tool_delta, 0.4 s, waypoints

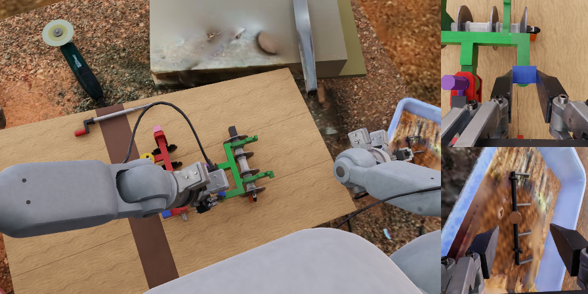R 525 1128 352, 71 64 30, 66 -75 6, 54. L 0 962 209, 46 87 17, 32 1 -95, 22. Camera 1213, 0 95 32, 100 0 0

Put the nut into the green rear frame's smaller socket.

R500500500500500500501 L496500503500500500478
